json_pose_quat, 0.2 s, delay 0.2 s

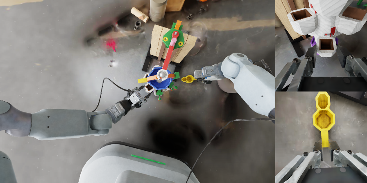R 494 -192 26, -5 18 -98, 95 30 0, 14. L 358 70 160, 67 -54 -51, -64 -77 -1, 40. Camera 289 69 967, 5 7 -100, 23 -97 -5
{"right": {"position": [0.494, -0.192, 0.026], "rotation": [0.074, -0.587, -0.804, -0.056], "gripper": 0.014}, "left": {"position": [0.358, 0.070, 0.160], "rotation": [0.162, 0.816, -0.298, 0.468], "gripper": 0.040}}

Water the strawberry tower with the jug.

{"right": {"position": [0.494, -0.193, 0.026], "gripper": 0.035}, "left": {"rotation": [0.163, 0.816, -0.298, 0.468], "gripper": 0.061}}
